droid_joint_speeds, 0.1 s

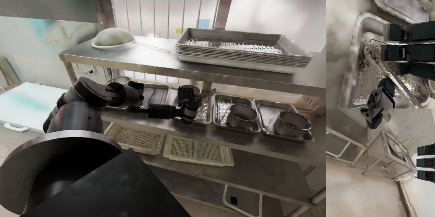R joints 105 -70 -124 -34 95 -92 -12, 530 -472 9, 64 21 -74, -20 97 10, 114, tips -112 -40 144, -162 -174 131, -136 -195 131, -109 -214 123. L joints -129 -42 -38 70 35 -79 81, 724 548 89, 7 -9 -99, 14 99 -8, 0, tips -112 74 124, -101 101 115, -54 87 99, -33 106 92. Torso joints 244. Base. Head 49 39. Camera 21 43 751, 52 58 -63, 75 -66 1

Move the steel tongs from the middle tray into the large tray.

[0.00, 0.00, 0.00, 0.00, 0.00, 0.00, 0.00, 0.00, 0.000, 0.000, 0.000, 0.000, 0.000, 0.000, 0.000, 0.000, 0.000, 0.000, 0.000, 0.000, 0.00, 0.12, 0.00, 0.32, 0.00, -0.22, 0.07, 1.00, 0.000, 0.000, 0.000, 0.000, 0.000, 0.000, 0.000, 0.000, 0.000, 0.000, 0.000, 0.000, 0.000, 0.000, 0.000, 0.00, 0.00, 0.00]
